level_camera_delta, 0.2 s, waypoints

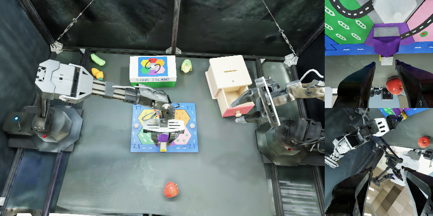R 235 611 260, -85 52 -9, 44 61 -66, 45. L 11 837 221, -2 93 -37, 100 2 0, 31. Camera 890, 1 91 41, 100 -1 0

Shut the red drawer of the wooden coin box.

R500500500500500500501 L485468516507503498501
